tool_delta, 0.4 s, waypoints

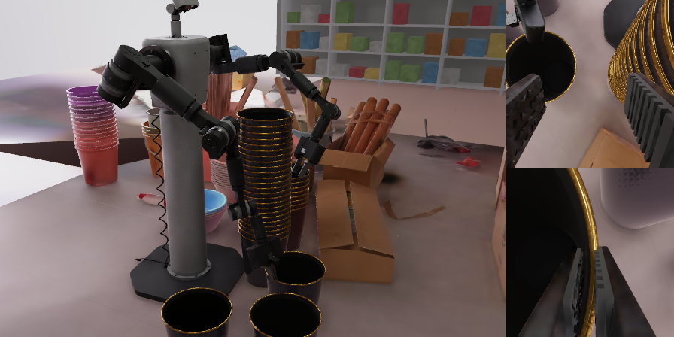R 80 976 1458, 29 90 -31, -73 0 -68, 7. L 189 643 1719, -43 89 -18, -39 -1 92, 47. Camera 1252, 0 34 94, 100 0 0

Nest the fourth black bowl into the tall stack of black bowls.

R499500502500500500573 L500500500500500500501
